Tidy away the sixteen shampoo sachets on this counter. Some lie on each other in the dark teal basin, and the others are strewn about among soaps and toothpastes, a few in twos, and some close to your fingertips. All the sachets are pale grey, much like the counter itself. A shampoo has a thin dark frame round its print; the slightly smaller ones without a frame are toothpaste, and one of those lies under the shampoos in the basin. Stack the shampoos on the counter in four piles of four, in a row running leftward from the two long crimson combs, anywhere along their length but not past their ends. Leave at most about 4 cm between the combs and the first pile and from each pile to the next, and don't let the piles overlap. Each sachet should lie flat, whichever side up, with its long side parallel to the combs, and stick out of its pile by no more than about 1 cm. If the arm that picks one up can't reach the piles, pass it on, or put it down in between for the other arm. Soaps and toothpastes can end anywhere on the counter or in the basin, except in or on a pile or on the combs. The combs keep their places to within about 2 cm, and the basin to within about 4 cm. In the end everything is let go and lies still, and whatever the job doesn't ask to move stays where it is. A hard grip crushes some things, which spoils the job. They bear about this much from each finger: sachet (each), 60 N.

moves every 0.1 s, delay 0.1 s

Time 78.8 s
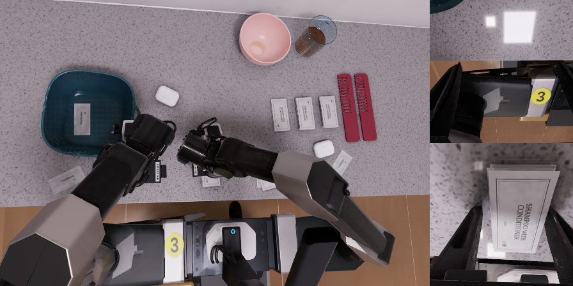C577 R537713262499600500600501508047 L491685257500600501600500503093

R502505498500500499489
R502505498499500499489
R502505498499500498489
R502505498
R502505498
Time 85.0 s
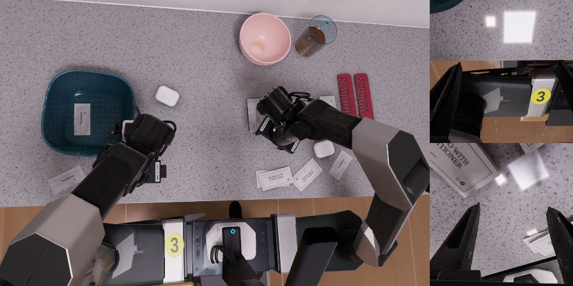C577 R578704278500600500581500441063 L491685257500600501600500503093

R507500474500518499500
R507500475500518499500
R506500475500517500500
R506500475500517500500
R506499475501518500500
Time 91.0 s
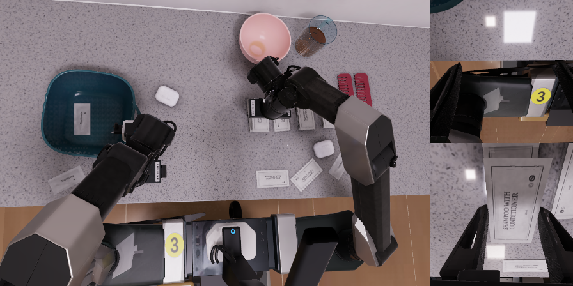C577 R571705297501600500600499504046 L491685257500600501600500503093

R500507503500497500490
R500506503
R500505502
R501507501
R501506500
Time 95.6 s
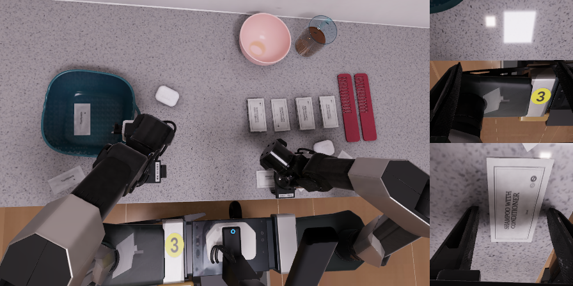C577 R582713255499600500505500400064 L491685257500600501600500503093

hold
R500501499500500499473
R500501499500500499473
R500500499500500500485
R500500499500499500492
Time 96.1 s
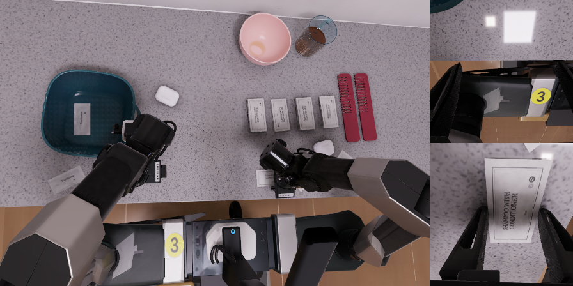C577 R582713255500600501504501400046 L491685257500600501600500503093

R500500499500499500492
R500500499500500500492
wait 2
R501491500
R501482501500499500475
R500478511500491501490
R498478520501484502490
R501485524501483501490
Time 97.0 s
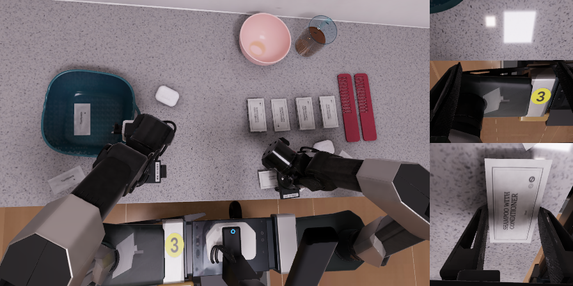C577 R583707256501600499519499402046 L491685257500600501600500503093

R502491524501483501490
R502495525501483501490
R503497525501483501490
R503498524501483500490
R504498524501483500490
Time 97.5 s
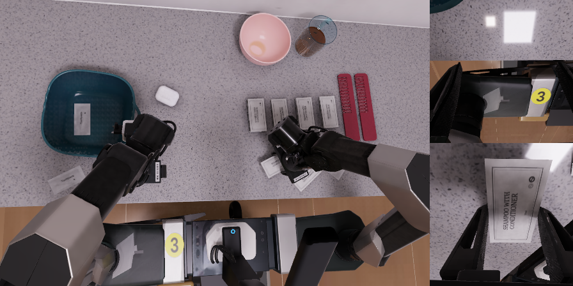C577 R584704267500600500552500414046 L491685257500600501600500503093

R503499524500483500490
R504499524500483500490
R504499524501483500490
R504499524501483500490
R504498524500483500490
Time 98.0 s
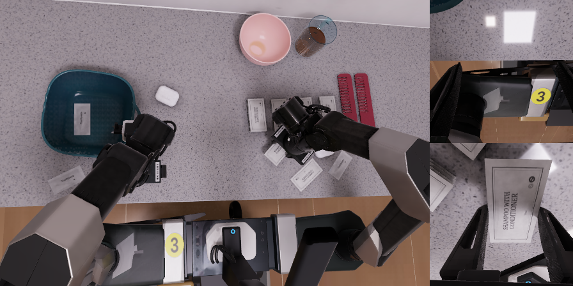C577 R586704277501600500578500438046 L491685257500600501600500503093

R504499525500483501490
R504499525501483501490
R504499524501483500490
R504499524500482500490
R504499525500482500490
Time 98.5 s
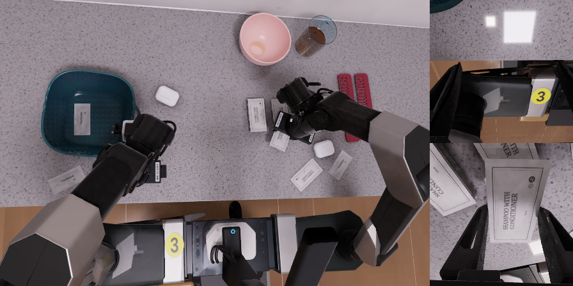C577 R587703287500600499595500469046 L491685257500600501600500503093

R505500524501483500490
R504501524501483500490
R504503522500484500490
R504505520500486500490
R504505515500490500490
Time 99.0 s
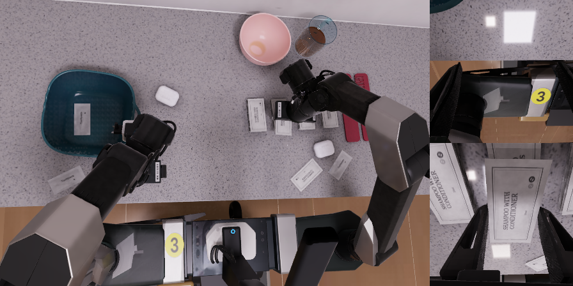C577 R589704297500600499600500501046 L491685257500600501600500503093

R503506510501494500490
R502506506501496500490
R501507505501497500490
R502506504500498500490
R502507503
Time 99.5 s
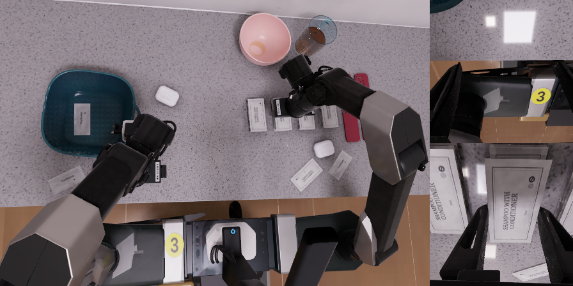C577 R589707299500600499600500509046 L491685257500600501600500503093

R502507503
R502506503
R502503502
R501501503
R501500503
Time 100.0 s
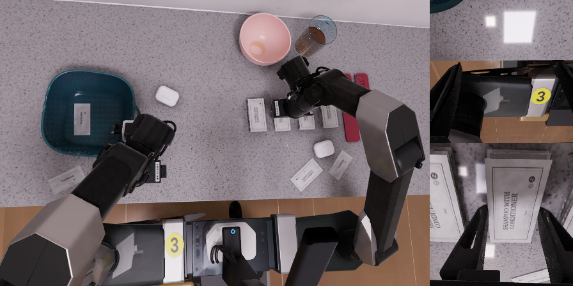C577 R589710300501600499600499509046 L491685257500600501600500503093

R501499503
R501499503
R501499503
R501499502
hold
hold
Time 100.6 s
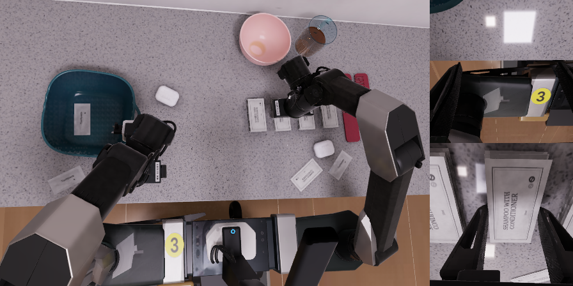C577 R590710300501600499600499509046 L491685257500600501600500503093

hold
R500499501501499500514
R500498501501499500514
R501490497500502500512
R502481495500503500500
R506481484500510500500
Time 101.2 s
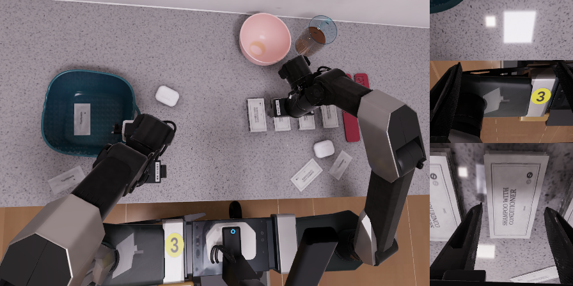C577 R590707299501600499600499508059 L491685257500600501600500503093

R510485474501517500500
R514493465500518500500
R514496465500518500500
R514498464500518500505
R513499464500517500505
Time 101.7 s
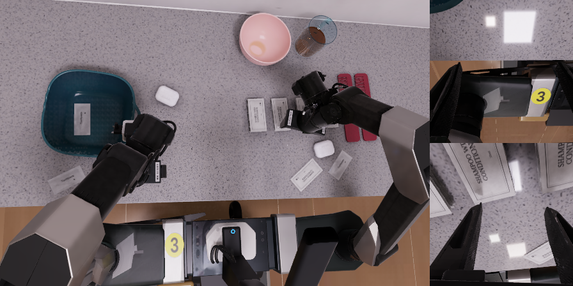C577 R596704286500600500596500474061 L491685257500600501600500503093

R514499464500517500500
R514499464500518500500
R514499464500518500500
R514500464500517500500
R513502465500517500500
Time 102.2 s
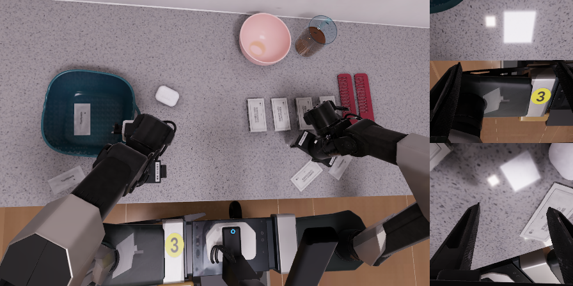C577 R603705269500600500582500443064 L491685257500600501600500503093

R512503469500515500500
R508502479500509500500
R506505484500507500500
R505508486501507500500
R506509486500506499500
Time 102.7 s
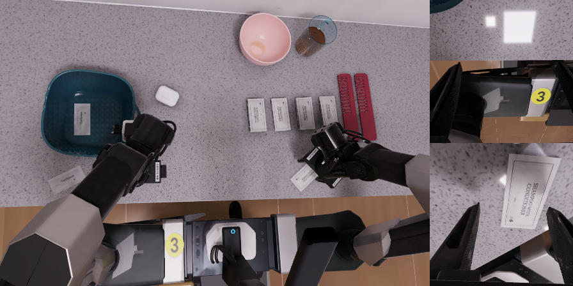C577 R607707259499600500569501427064 L491685257500600501600500503093

R504509491500503499500
R502509495
R501509496
R501508496
R501508497
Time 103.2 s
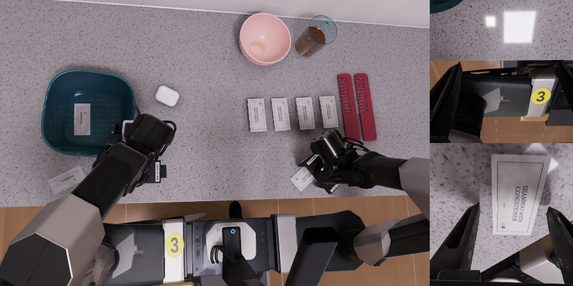C577 R608710258499600501567501426064 L491685257500600501600500503093

R501508497
R501508497
R502505497
R502503497
R501501498
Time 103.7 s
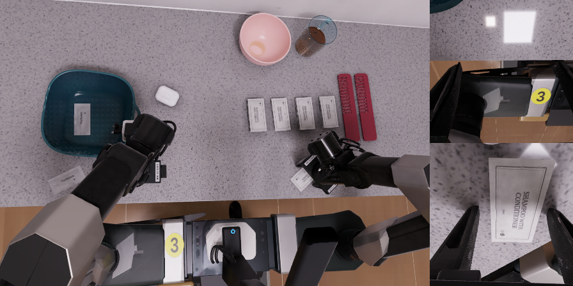C577 R608713257499600501567501426064 L491685257500600501600500503093

R501501498
R501501498
R501501498
R501501498
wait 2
R500500499499501500473
R500500499499501500473
R500500499499500500485
R501500499499500500492
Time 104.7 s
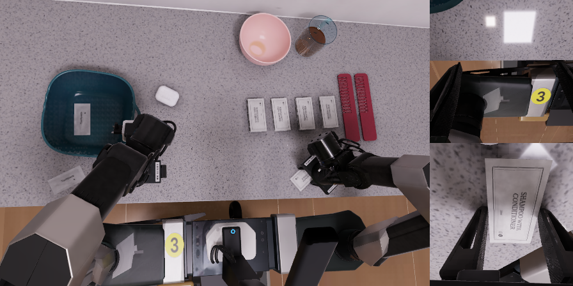C577 R608713257499600501566501425046 L491685257500600501600500503093

R501500499499500499492
R501500499500500499492
hold
R499491501
R499482502
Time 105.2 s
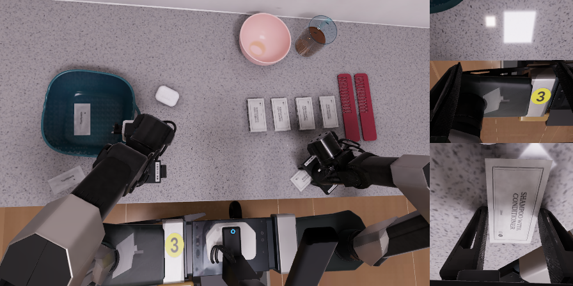C577 R608713256501600499566498425046 L491685257500600501600500503093

R493476516501492501490
R487476528503486502490
R484483536503483502490
R485491536502482501490
R485496537501483501490
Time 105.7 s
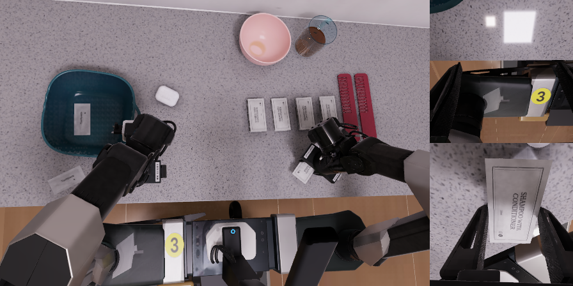C577 R603704266501600500583499444046 L491685257500600501600500503093

R485498537501483501490
R485498537501482501490
R485498537501482500490
R486498537501482500490
R486498537501482500490
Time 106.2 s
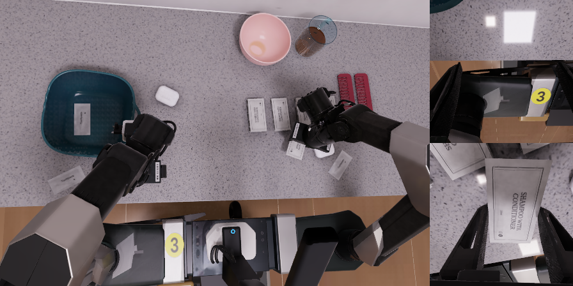C577 R596703283500600500597500476046 L491685257500600501600500503093

R486499536501483500490
R487500533501485501490
R491500523501490501490
R493502519501492500490
R494503517500492500490
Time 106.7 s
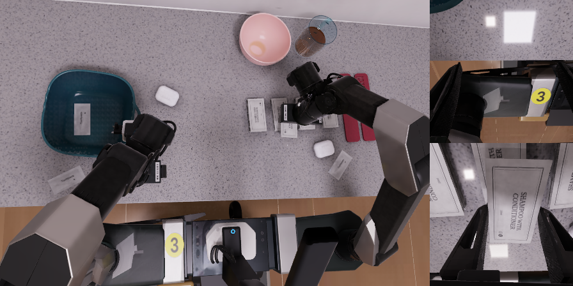C577 R591703295500600499600500500046 L491685257500600501600500503093

R494504517501493501490
R497506512501495500490
R498506508501497500490
R498506506501498500490
R499505506501498501490
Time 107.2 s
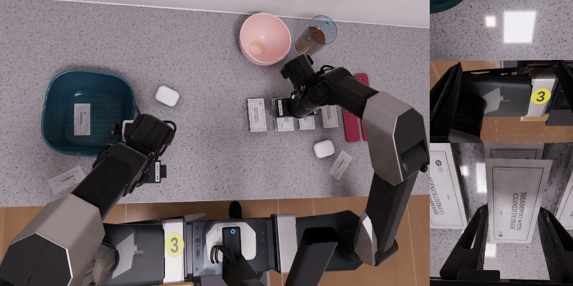C577 R590706299501600498600499509046 L491685257500600501600500503093

R499505505
R499505505
R499505504
R500503502
R500500502
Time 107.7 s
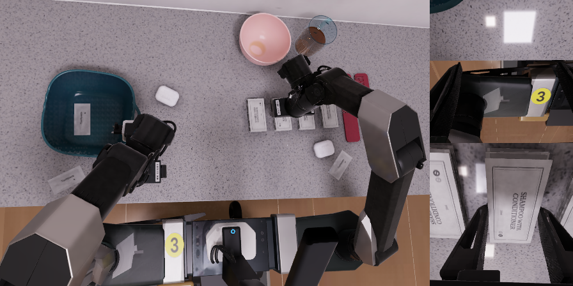C577 R589709300501600499600500510046 L491685257500600501600500503093

R500499503
R500498503
R500498503
R500498503
R500499502
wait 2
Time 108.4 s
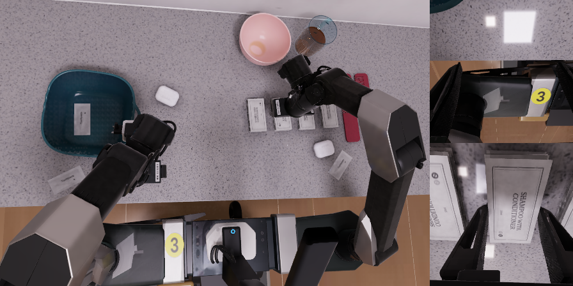C577 R590709300500600499600500510046 L491685257500600501600500503093

hold
R500498501501500500514
R500498500500500500514
R500491500501500500520
R499484500502500500512
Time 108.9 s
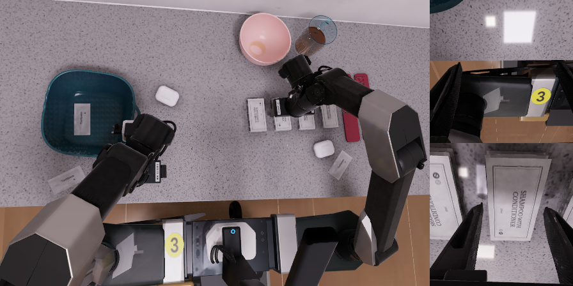C577 R590708300500600500600500510063 L491685257500600501600500503093

R499475499509500501516
R499469499515500502511
R499466494517500502516
R498466493518500502511
R498468492518499502511
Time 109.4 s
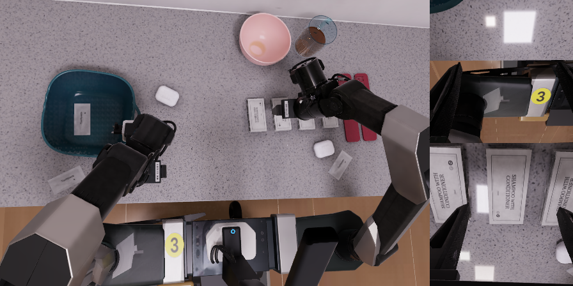C577 R590695300499598522600499509089 L491685257500600501600500503093

R498468491518499502506
R498472491514500502500
R498475492510500502500
R498485496506500502500
R498494498
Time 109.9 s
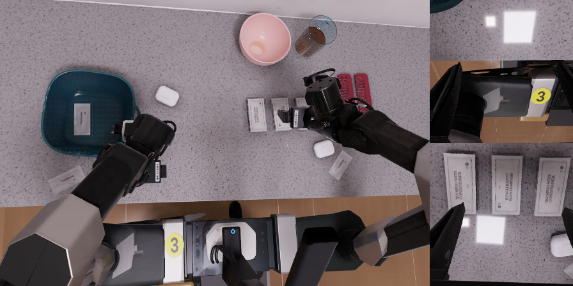C577 R590683297496591542600500510094 L491685257500600501600500503093

hold
hold
hold
hold
hold
hold
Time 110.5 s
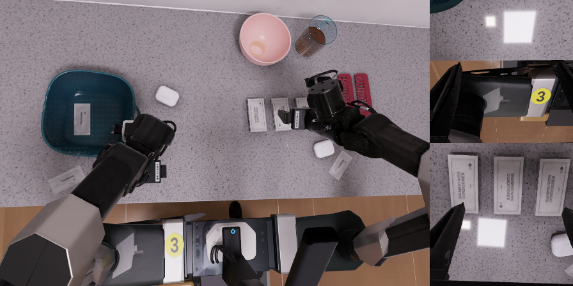C577 R590683297496590543600500509094 L491685257500600501600500503093

hold
hold
hold
hold
hold
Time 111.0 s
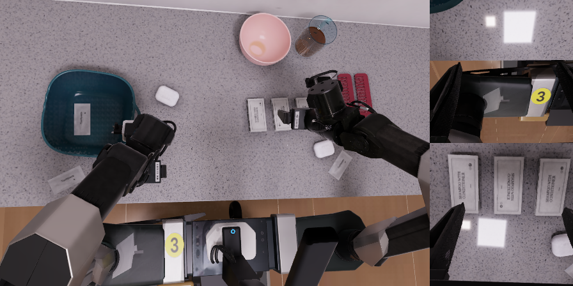C577 R590683296496590543600500509094 L491685257500600501600500503093

hold
hold
hold
hold
hold
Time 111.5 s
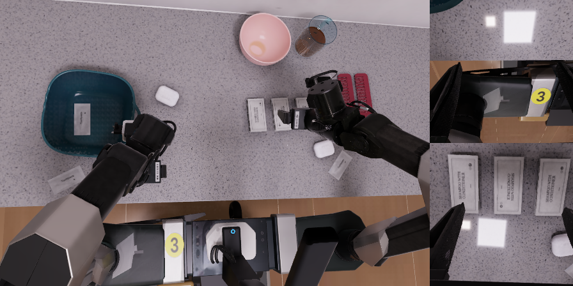C577 R590683296496590543600500509094 L491685257500600501600500503093

done
